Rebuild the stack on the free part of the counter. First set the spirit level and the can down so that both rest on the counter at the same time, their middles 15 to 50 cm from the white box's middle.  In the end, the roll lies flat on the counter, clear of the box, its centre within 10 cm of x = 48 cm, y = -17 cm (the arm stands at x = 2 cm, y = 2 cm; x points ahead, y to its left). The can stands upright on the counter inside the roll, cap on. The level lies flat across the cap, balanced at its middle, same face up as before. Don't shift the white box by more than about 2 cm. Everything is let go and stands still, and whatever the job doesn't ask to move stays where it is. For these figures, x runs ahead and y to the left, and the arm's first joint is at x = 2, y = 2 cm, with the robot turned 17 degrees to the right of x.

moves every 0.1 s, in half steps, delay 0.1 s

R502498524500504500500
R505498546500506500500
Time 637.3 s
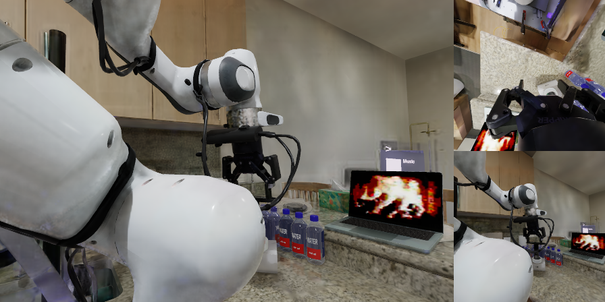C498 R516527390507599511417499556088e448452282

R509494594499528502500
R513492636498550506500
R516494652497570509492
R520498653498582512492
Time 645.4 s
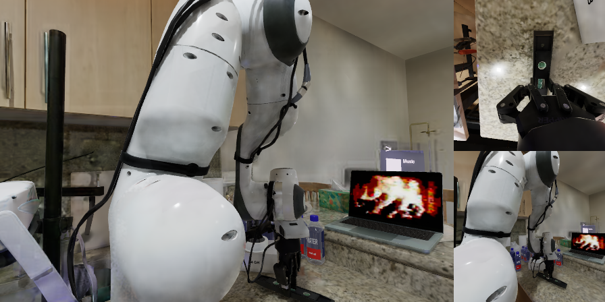C498 R544598414501600500564500577039e511446345

R500510523
R501508515
R500506506
hold
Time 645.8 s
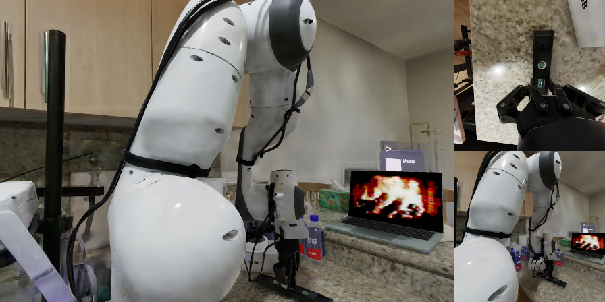C498 R544599417500600501563499577039e513448346

R499498496
R499494496
R500494494
R498494495
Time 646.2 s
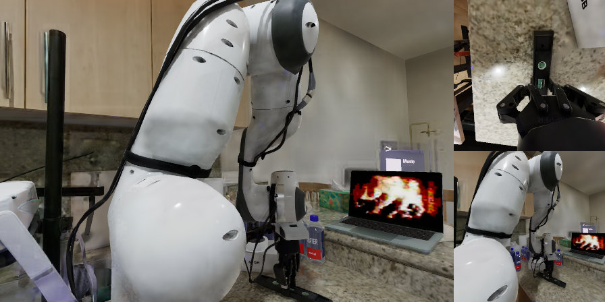C498 R544600418500600500563500577039e514448347

R498494495
R497494497
R499494497
R499494497
R499494497
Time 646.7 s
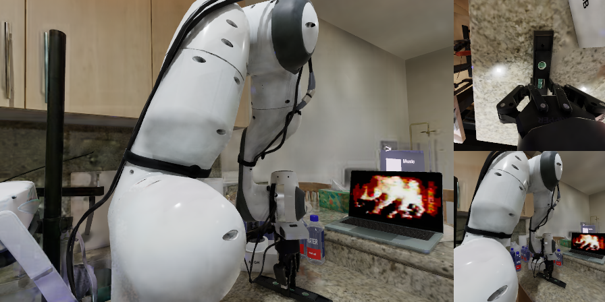C498 R544600418500600500563501577039e514448347

R499496497
R499498497
R498500495
R498502495
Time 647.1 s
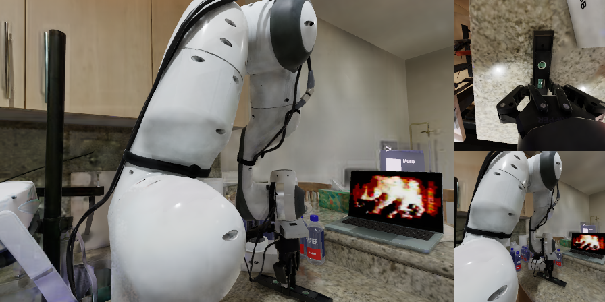C498 R544599418500600499563500577039e513448346

R498502495
hold
hold
hold
hold
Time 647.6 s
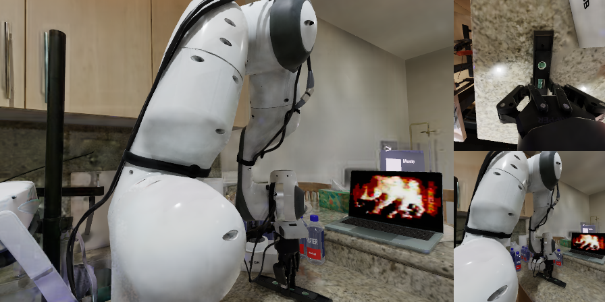C498 R544599417500600499563501577039e513448346

hold
R501506503
R501512503
R501512503
R501512503
R503510503502498501527
R502510505502498501527
R504510506502498501527
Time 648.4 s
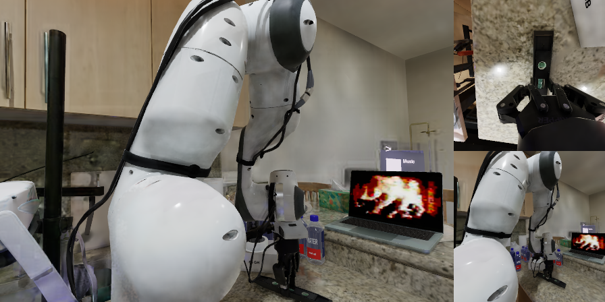C498 R544599417500600499564501577043e513448346

R504510506502498501519
R504488506502498501511
R502466505
R502418507
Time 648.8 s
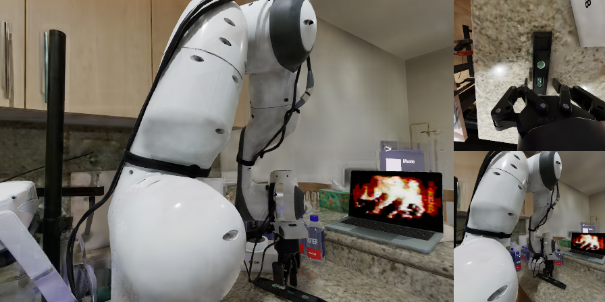C498 R544599417500600499564501577066e512447346

R499374510
R491336514500498500505
R485316518498496499505
R475312529496496499507
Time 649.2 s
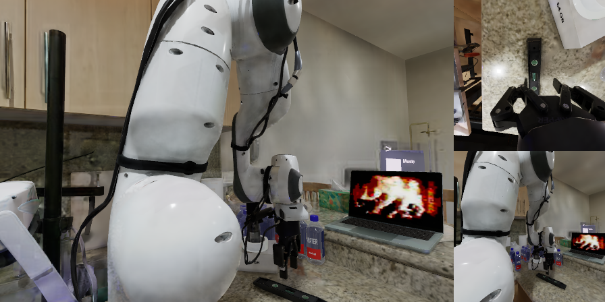C498 R545584420500600501565499576070e503443341

R468316542
R460330560499496504508
R451342578500496506500
R442358598499494508505
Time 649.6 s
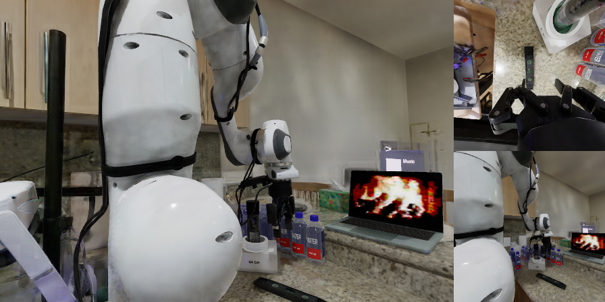C498 R542555427504600500564497576079e487438334

R436372615499496508500
R429394634499498510500
R429412647499500510500
R433448654497500509500
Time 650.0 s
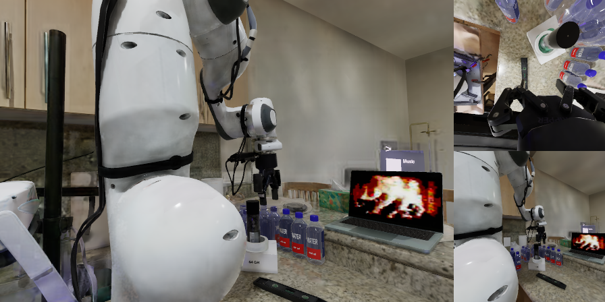C498 R535538441505600501563496578081e486438335

R438476658496500511500
R454510630496502511500
R467532599495502513500
R483532560496502511500
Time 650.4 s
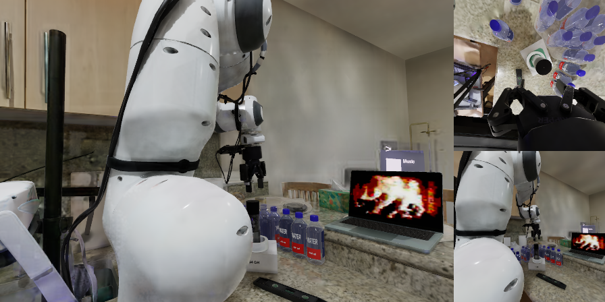C498 R526533460504600502562496578081e495441344

R490520535495502509500
R491504520495500507500
R489494513
R488492509
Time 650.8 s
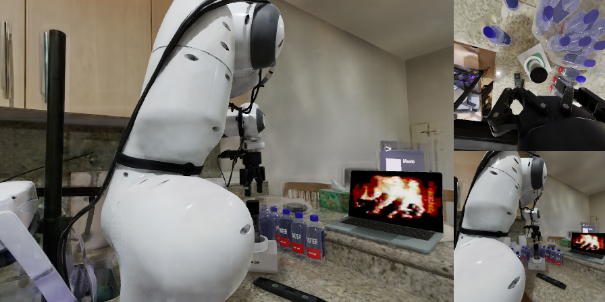C498 R526537465501600501563498577081e501445349

R487494506
R489498507
R492502506
R497504503
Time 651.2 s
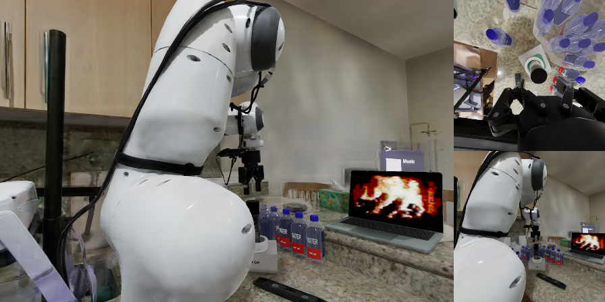C498 R525536466501600500563500578081e501445350

hold
hold
hold
hold
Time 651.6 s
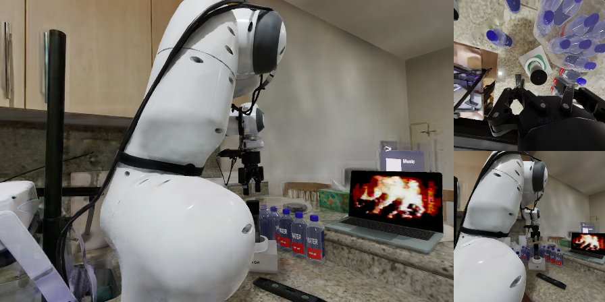C498 R525536466499600500563501578081e502446351

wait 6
R501520498
R501540498
R501560498
R502574501
R502572505
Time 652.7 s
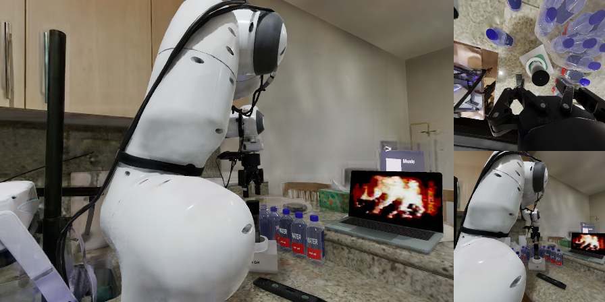C498 R524540465499600498563502578081e502446351

R504562508
R506548508
R506536508505500498500
R506526508505500498500
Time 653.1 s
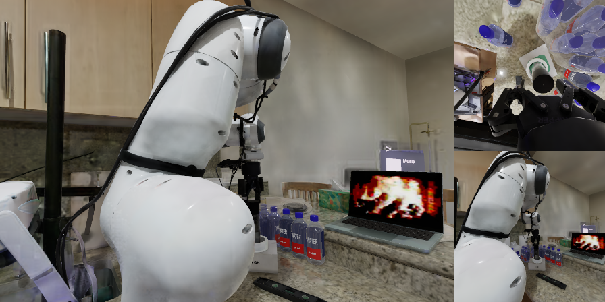C498 R524547465499600497563503578081e504447353

R506520508505500498500
R506516508505500498500
R506514508505500498500
R506514508505500498460
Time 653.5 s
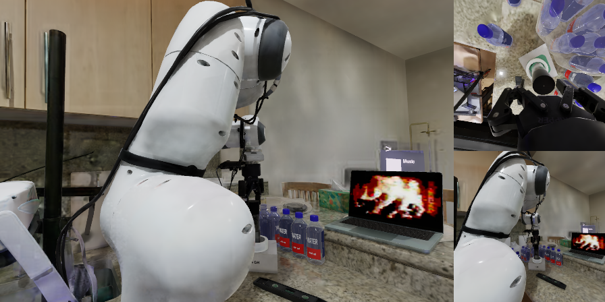C498 R524548465498600498563503578081e505448353

R502514505503500497460
R501510503503500497460
R499504502501500498460
R500500500500500500460
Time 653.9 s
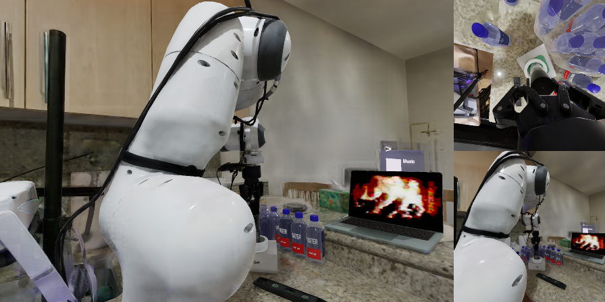C498 R525551466500600500563500578051e504448353

R501498498500500500460
R501474498500500500460
R501450498500500500460
R506420496
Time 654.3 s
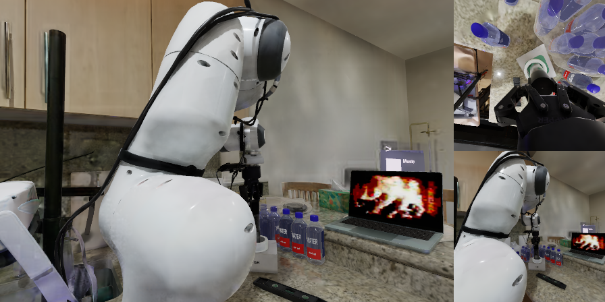C498 R525550466500600500563500578051e504448353

R510394491
R544402467
R572420445
R608458424498498506490
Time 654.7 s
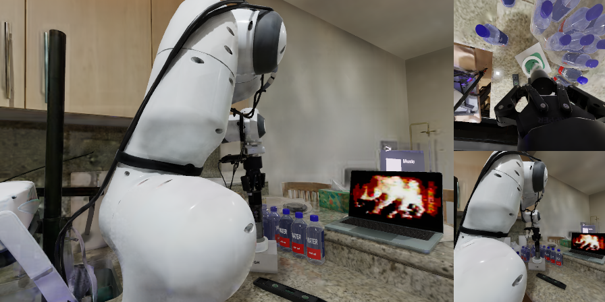C498 R529540466503600501564497577051e502446351

R628490409497496508490
R630518402497496508490
R626534402497496508490
R621542411500494506490
